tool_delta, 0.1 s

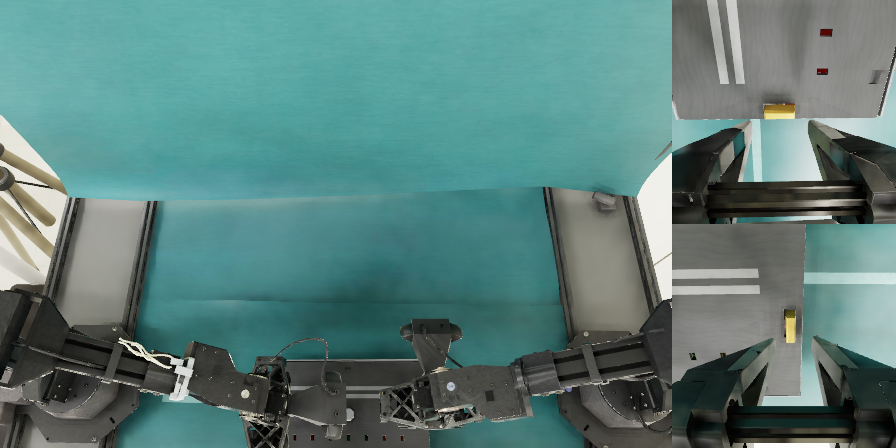R 127 933 96, 0 100 0, 100 0 0, 27. L -120 937 95, 0 100 0, 0 0 -100, 42. Camera 1031, -2 91 42, 100 2 0

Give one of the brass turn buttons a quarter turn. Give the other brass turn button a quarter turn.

R500500509500500500495 L499499510500500500501
